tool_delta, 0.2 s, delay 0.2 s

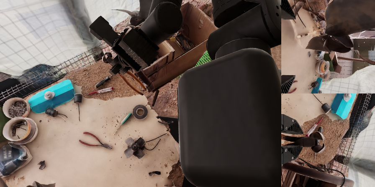R -87 585 326, -34 90 27, 60 -1 80, 25. L -107 630 -155, -93 25 27, 27 -1 96, 108. Camera 816, 0 94 35, 100 0 0

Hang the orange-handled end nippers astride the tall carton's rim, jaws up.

R501551491508510487475
